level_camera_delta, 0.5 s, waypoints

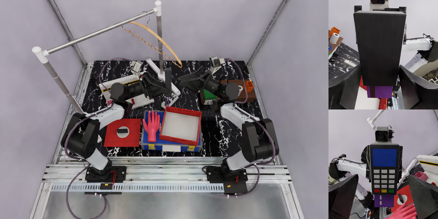R 81 592 488, -89 -35 29, 3 58 81, 84. L 6 621 472, 93 -31 18, -4 -60 -80, 58. Camera 947, 0 86 50, 100 0 0

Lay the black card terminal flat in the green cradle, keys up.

R458493512498500499501 L499498501500498499487
